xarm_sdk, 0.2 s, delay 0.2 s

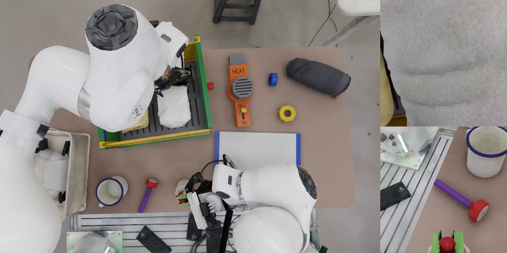R 278 22 180, -26 74 -62, 95 33 0, 13. L 595 48 224, 1 -13 -99, 13 -98 13, 72. Camera 451 -5 845, 6 1 -100, -2 -100 -1
right.set_servo_cartesian([277.7, 22.2, 180.4, 179.9, -51.8, 109.1])
right.set_gripper_position(131)
left.set_servo_cartesian([595.1, 48.5, 224.3, 172.3, 0.5, 7.3])
left.set_gripper_position(707)

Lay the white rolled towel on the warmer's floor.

right.set_servo_cartesian([277.7, 22.2, 180.3, 180.0, -51.9, 109.0])
right.set_gripper_position(4)
left.set_servo_cartesian([594.4, 39.5, 163.7, 171.9, 0.3, 7.1])
left.set_gripper_position(321)
